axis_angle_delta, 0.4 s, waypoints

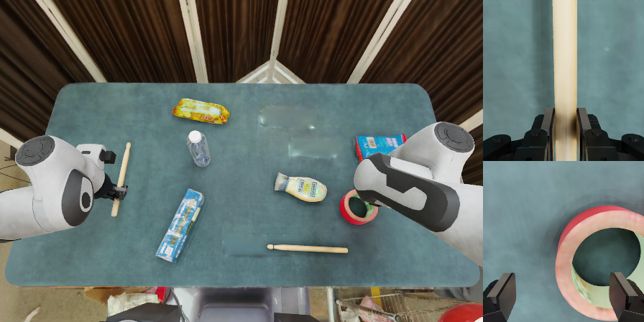R 464 -402 91, 0 0 -100, -97 23 0, 64. L 392 343 67, -1 -2 -100, 4 -100 2, 15. Camera 220 -35 847, 37 2 -93, 7 -100 1

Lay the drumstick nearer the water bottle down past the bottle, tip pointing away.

right position: 0.0 0.0 0.0; gripper: 6.4
left position: 1.0 0.9 -3.0; rotation: 0.56 -0.15 0.82 1.8; gripper: 0.0
